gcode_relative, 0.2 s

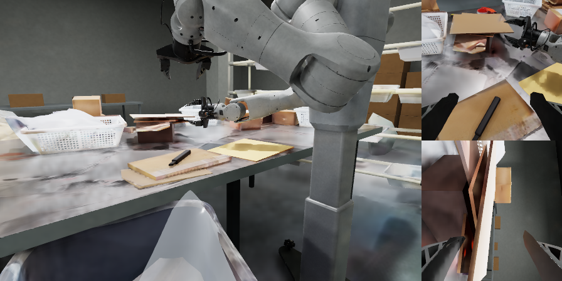R 639 153 145, 89 45 -7, 6 3 100, 71. L 255 398 302, 75 -33 -57, -39 -92 3, 82. Camera -381 778 266, 78 -59 -21, -61 -80 -2

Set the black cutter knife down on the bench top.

T1 G91 G1 X-10.6 Y-5.0 Z-0.5 A0.0 B0.0 C0.0 S71.9
